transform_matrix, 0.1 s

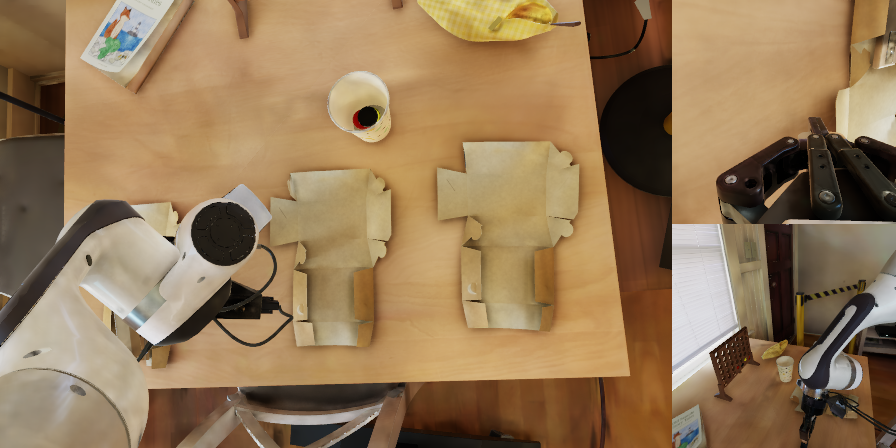R 520 236 23, 1 53 -85, -1 85 53, 1. Camera 459 -200 848, 12 24 -96, 2 -97 -24
matrix: -1.000 -0.010 0.012 0.520 -0.002 0.847 0.532 0.236 -0.015 0.532 -0.847 0.023; gripper: 0.001

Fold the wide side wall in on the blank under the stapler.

matrix: -1.000 -0.016 -0.010 0.520 -0.019 0.846 0.532 0.240 0.000 0.532 -0.846 0.017; gripper: 0.000
